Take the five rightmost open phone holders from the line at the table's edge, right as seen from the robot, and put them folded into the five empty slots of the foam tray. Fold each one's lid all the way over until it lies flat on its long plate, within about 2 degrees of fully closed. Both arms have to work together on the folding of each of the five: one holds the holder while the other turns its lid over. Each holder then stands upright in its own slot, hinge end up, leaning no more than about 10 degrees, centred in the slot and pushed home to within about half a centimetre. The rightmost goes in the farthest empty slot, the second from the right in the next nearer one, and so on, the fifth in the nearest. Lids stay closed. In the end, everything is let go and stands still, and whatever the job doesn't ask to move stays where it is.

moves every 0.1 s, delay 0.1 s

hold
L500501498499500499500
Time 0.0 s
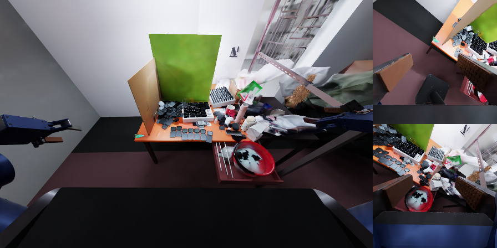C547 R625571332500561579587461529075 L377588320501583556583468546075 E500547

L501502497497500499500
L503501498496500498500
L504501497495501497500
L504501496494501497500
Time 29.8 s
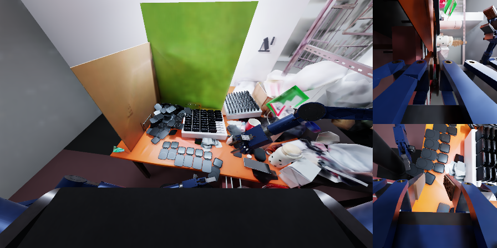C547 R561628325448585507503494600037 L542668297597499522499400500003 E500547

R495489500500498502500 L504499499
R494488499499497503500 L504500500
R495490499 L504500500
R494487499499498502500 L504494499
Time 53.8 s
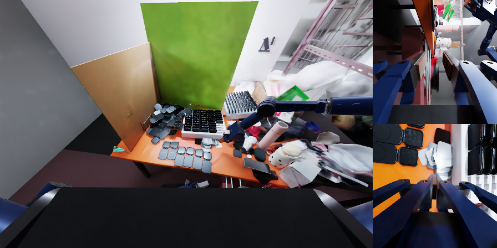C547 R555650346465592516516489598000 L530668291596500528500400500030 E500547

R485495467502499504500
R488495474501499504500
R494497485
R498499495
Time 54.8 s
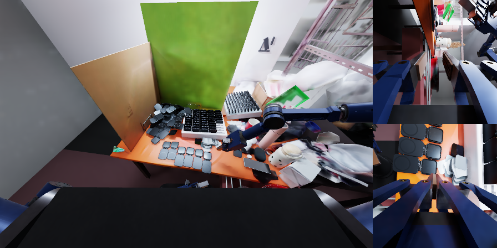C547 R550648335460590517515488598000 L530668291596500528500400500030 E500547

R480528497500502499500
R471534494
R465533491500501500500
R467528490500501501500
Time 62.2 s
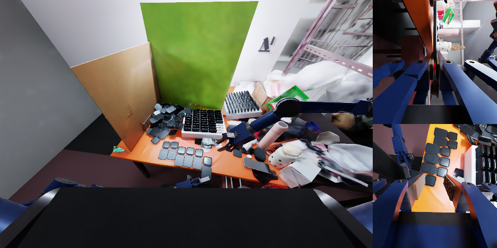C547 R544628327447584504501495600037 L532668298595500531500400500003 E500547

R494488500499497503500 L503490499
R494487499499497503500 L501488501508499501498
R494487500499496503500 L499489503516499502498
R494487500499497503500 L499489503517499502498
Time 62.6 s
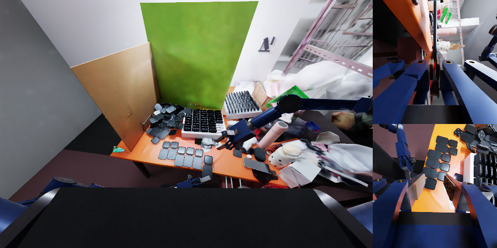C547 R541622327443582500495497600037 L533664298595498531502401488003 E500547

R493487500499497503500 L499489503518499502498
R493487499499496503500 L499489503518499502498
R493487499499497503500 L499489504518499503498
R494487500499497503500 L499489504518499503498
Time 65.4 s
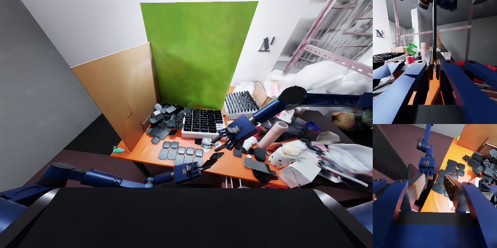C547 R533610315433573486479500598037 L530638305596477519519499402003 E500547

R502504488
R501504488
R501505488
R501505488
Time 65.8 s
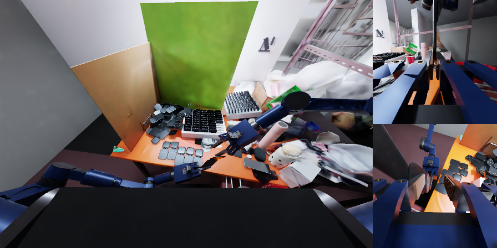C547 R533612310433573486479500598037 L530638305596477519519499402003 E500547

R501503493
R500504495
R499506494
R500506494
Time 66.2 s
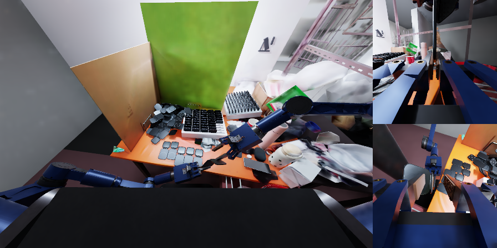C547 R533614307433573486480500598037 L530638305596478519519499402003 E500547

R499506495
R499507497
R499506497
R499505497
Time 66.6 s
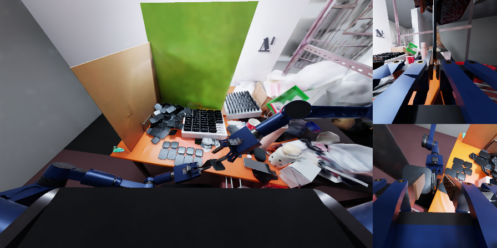C547 R533616306433573486480500598037 L530639305596478519519499402003 E500547

R499505498
R498505498
R498504499
R499504499
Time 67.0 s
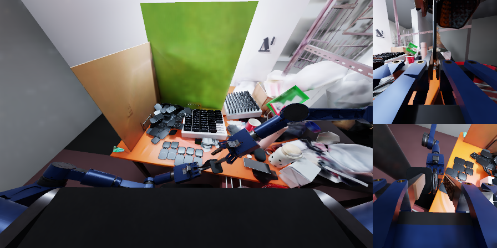C547 R532618304433573486480500598037 L530639305596478519519499402003 E500547

R499504499
R499503499
R500502499
R500502500
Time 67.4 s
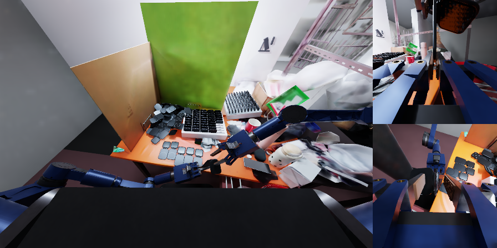C547 R532619304433573486480500598037 L530639305596478519519499402003 E500547

R499503500
R499503499
R500502499
R500502500
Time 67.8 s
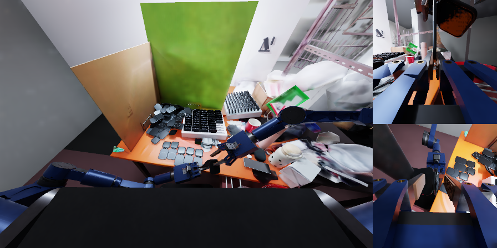C547 R532621304433573486480500598037 L530639305596478519519499402003 E500547

R499502500
R499502500
R499502499
R499502499
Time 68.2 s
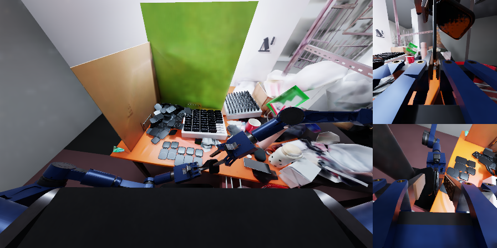C547 R531621304433573486480500598037 L530639305596478519519499402003 E500547

R500503500
R500503500
hold
R500500500500500500463
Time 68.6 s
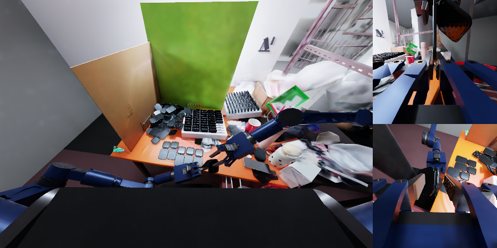C547 R531622304433573486480501598037 L530639305596478519519499402003 E500547

R500500500500500500463
R500500500500500500476
R500500500500500500494
R500500500500500500494
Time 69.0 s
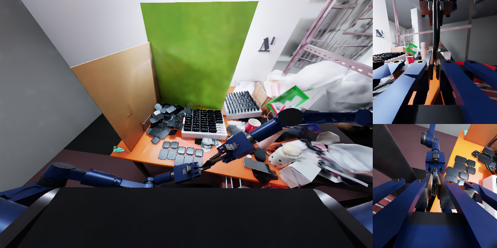C547 R531622304433573487481501598007 L530639305596478518519500402003 E500547

R500500500500500500494
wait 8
L500500500501500500528
L499500500501500500528
L500500500500500500522
L500500500500500500505
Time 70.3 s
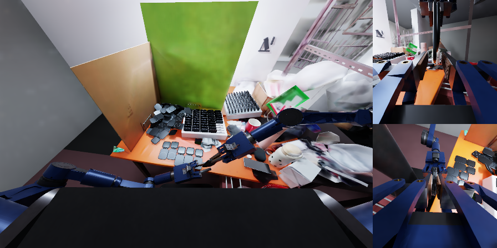C547 R531622304433573487481500598007 L530638305596477518519500402030 E500547

hold
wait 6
R505483501
R511466502
R507478503
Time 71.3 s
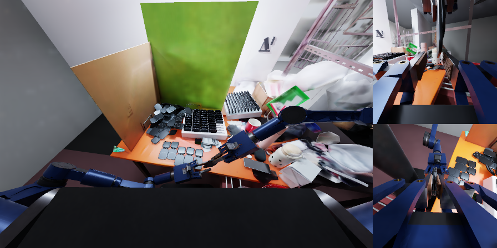C547 R533616304433573485480502598008 L530638305596477518519500402030 E500547

R501494503
hold
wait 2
R502501504
R506505516501501499494
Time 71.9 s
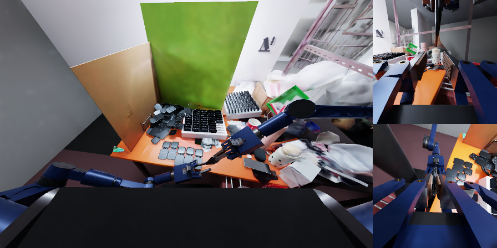C547 R534614305433573486481500598007 L530638305596477518519500402030 E500547

R511509532501502497494
R517511546501503495494
R522513556502504494494
R526514563502505493494
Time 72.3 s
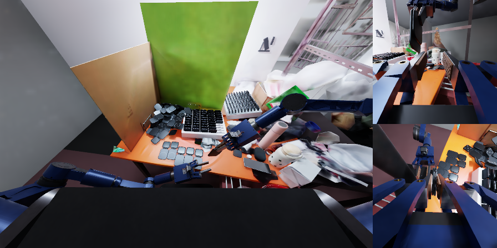C547 R542619324438578491485500599007 L530638305596477518519500402030 E500547

R530514569501506493494
R532512570501507493494
R533510566501507492494
R534508563500507493494
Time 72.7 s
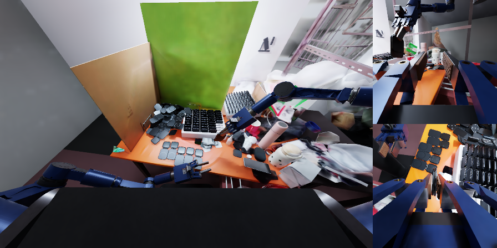C547 R556625353447585498495500600007 L530638305596477518519500402030 E500547

R534506559500507494494
R531505550500506494494
R528502542500506495494
R522501533499505496494
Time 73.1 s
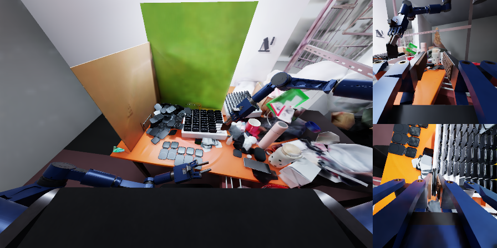C547 R570627376455589502505500600007 L530638305596477518519500402030 E500547

R517501524500504497494
R509500513
R503499505
hold
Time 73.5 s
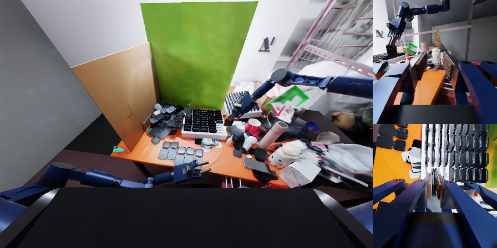C547 R575627382457590503508500600007 L530638305596477518519500402030 E500547

hold
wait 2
R498503504
R492510514498500500494
R485517523
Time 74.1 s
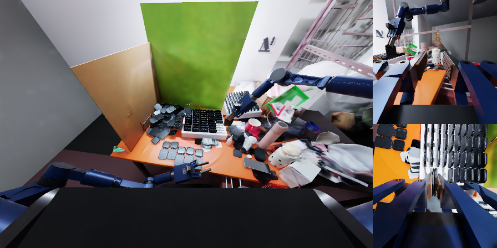C547 R574629386458590503509501600007 L530638305596477518519500402030 E500547

R479522525498500500494
R479521520
R484515512
R493506504
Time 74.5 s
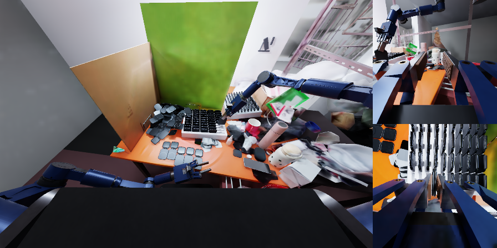C547 R566637394457591501508503600007 L530638305596477518519500402030 E500547

R498501500
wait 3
R500501500
R500503500
R500504500
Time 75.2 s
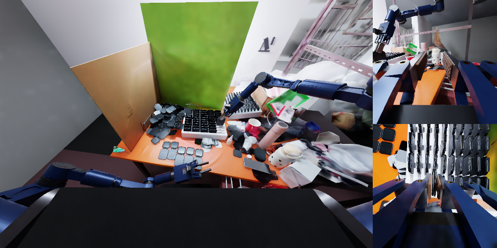C547 R565638394457591501508503600008 L530638305596477518519500402030 E500547

R500503500
R500503500
R500503500
R500502500
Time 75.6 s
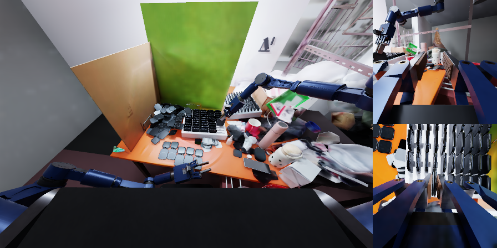C547 R566639394458591501508503600008 L530638305596477518519500402030 E500547

R500502500
R500503500
R500504500
R500505500
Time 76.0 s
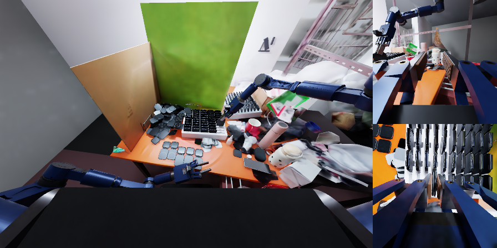C547 R566640394458591501508503600008 L530638305596477518519500402030 E500547

R500505500
R500505501
R500505501
R500505501
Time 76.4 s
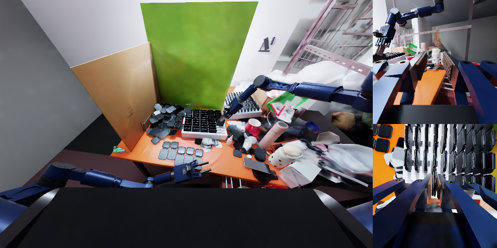C547 R565642395457590501508503600008 L530638305596477518519500402030 E500547

R500505501
R500505500
R500505500
R500504500
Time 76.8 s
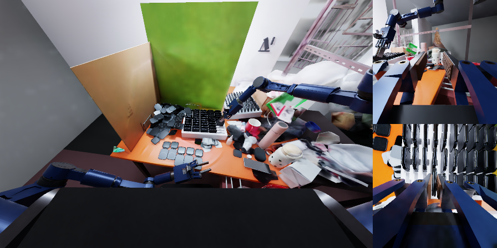C547 R565644395457590501508503600008 L530638305596477518519500402030 E500547

R500504500
R500504500
R500504500
R500504500
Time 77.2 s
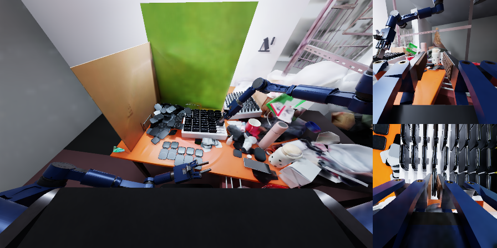C547 R565645395457590500508503600008 L530638305596477518519500402030 E500547

R500504500
R500504500
R500505500
R500505500
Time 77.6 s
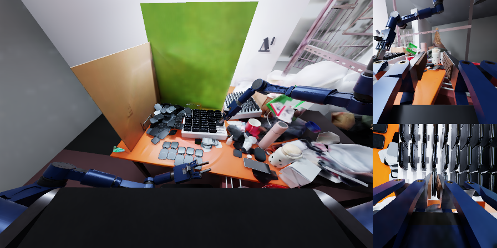C547 R565647395457590500508503600008 L530638305596477518519500402030 E500547

R500505500
R500505500
R500505500
R500504499
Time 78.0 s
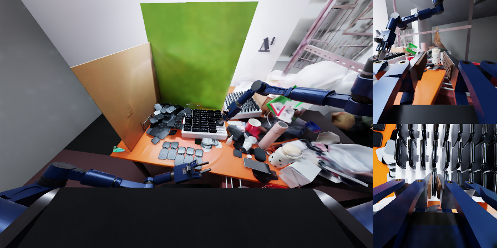C547 R565649395457590500508503600008 L530638305596477518519500402030 E500547

R500504499
R500504500
R501504500
R500504500
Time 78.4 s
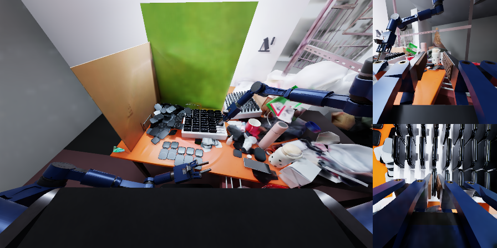C547 R565651395457590501508503600008 L530638305596477518519500402030 E500547

R500504500
R500503500
R500503500
R500503500
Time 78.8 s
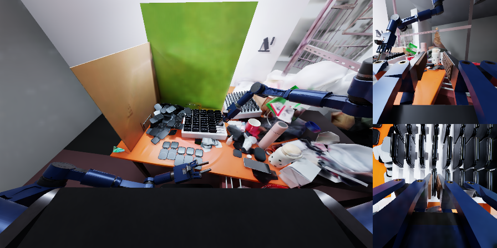C547 R565651395457590501508503600008 L530638305596477518519500402030 E500547

R500500500
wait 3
R500501500500500500514
R500501500500500500510
R501501500500500500507
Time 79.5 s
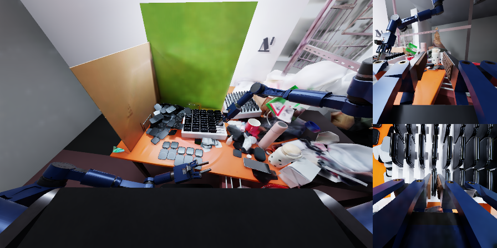C547 R565652395457590501508503600016 L530638305596477518519500402030 E500547

hold
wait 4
R500493500
R500486500
R500476500
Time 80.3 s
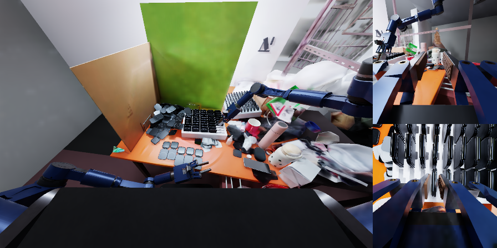C547 R565650395457590500508503600016 L530638305596477518519500402030 E500547

R500468500
R499463485500500500484
R497461468500500500484
R498477479501500500494
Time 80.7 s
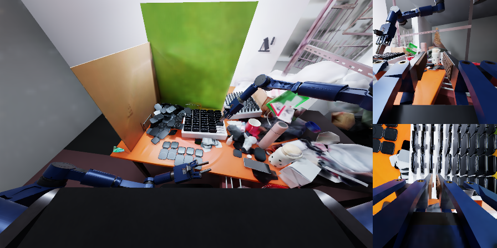C547 R564635387457590499508504600000 L530638305596477518519500402030 E500547

R502493497
hold
hold
hold
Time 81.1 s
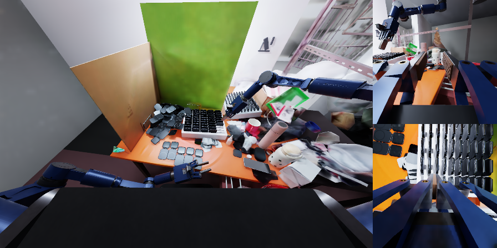C547 R565633386457590501508503600000 L530638305596477518519500402030 E500547

L500501499499500500500
L499503499495500500500
L498506499491501499500
L496509498487502499500
L495513498483502499500
L495514497480502499500
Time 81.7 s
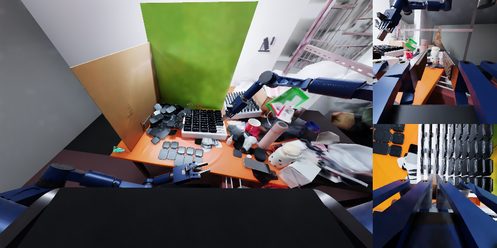C547 R565633386457590501509503600000 L529642304596479520516480403030 E500547

L493516497478502499500
L492517496475501498500
L492519495473501497500
L491519494473502497500
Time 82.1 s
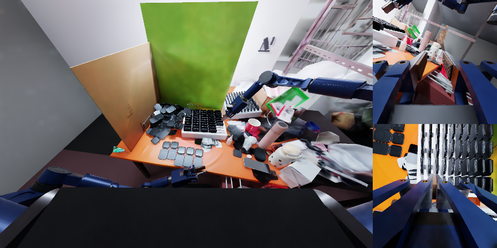C547 R565633386457590501509503600000 L526650303596485524512444418030 E500547

L491520494473502497500
L491520494472501497500
L491519493472500497500
L491518493473500497500
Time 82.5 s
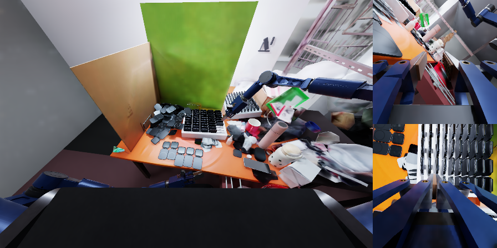C547 R565633386457590501509503600000 L522658300596491528507414449030 E500547

L491518493475500497500
L491516493477499497500
L492514493480499497500
L494512494483499497500
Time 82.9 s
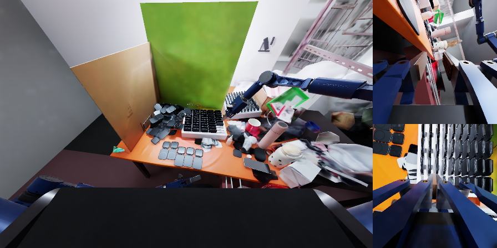C547 R565633386457590501509503600000 L518665297595497530502401484030 E500547

L495510495486499498500
L496507496489500499500
L498504498494500499500
hold
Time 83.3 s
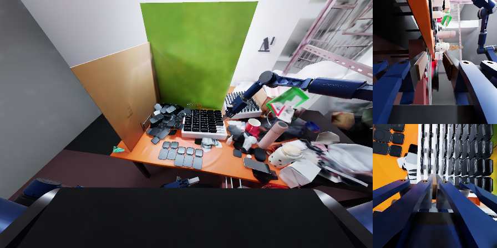C547 R565633386457590501509503600000 L516668296595500531500400500030 E500547

hold
hold
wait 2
R499502498
R497508492499501498500
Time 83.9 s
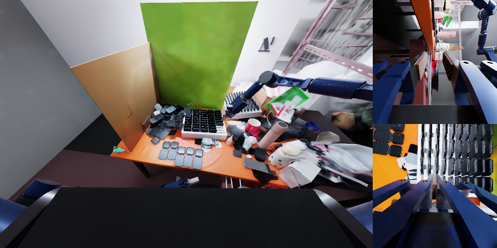C547 R564633386457590501508503600000 L516669296595500531500400500030 E500547

R495516485499502495500
R491520479501502494500
R487522472502502494500
R484522468503502494500
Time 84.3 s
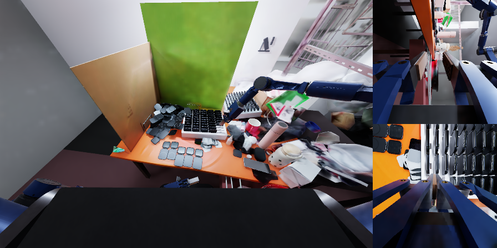C547 R560641377465594503513501599000 L516669296595500531500400500030 E500547

R481520465504501495500
R477516462505500498500
R474512460505500500500
R472507458505500502500
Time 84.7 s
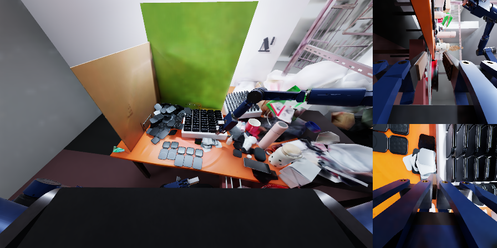C547 R551649361469595511515494599000 L516669296595500531500400500030 E500547

R470502458505499504500
R472499460504498505500
R475497463502498506500
R482497472501499505500
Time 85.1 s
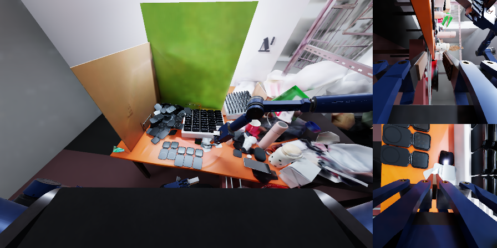C547 R539648344462591516515489598000 L516669296595500531500400500030 E500547

R490498484
R497499494
hold
hold
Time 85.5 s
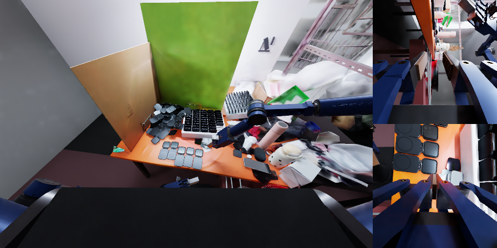C547 R537648340460590517515489598000 L516669296595500531500400500030 E500547

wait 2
R496506500
R485520500500501499500
R471534498500503499500
R461539493500503500500
R461535488500502501500
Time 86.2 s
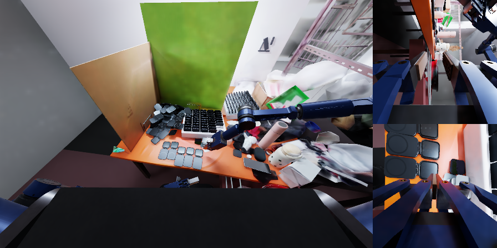C547 R526660340462590519520488597000 L516669296595500531500400500030 E500547

R472523490
R488509494
R497502498
hold
